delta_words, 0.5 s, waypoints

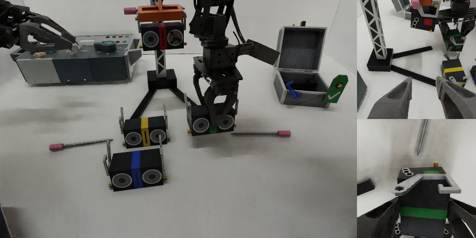R 60 253 348, 2 99 -14, 18 -14 -97, 54. L -229 138 443, 92 36 14, 15 0 -99, 29. Camera 315, -1 61 79, 100 2 0

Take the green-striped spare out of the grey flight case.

R left 14 down 32 near 1 tipright 1 close 41 L right 0 tipaway 0 open 1
